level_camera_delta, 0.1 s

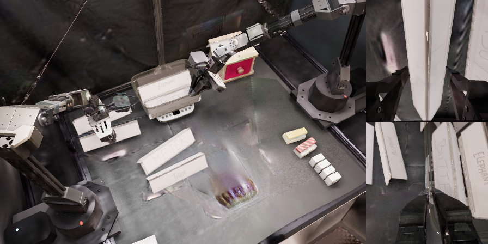R 30 811 676, -64 71 -30, -42 0 91, 3. L -253 891 564, 17 98 6, -38 1 92, 55. Camera 928, 0 82 57, 100 0 0

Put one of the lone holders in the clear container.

R500500500500500500497 L501478504501500500459
